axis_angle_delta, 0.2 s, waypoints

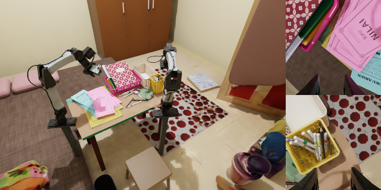R 251 -427 256, 49 -1 -87, -9 -100 -3, 39. L 246 140 255, 33 -26 -91, -79 45 -41, 29. Camera -866 -114 951, 76 -9 -65, -12 -99 0

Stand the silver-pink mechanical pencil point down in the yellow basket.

right position: -0.2 -0.1 -0.1; rotation: 0.19 0.96 -0.18 0.4; gripper: 4.0
left position: 0.0 0.0 0.0; rotation: 0.26 0.38 -0.89 0.7; gripper: 3.0
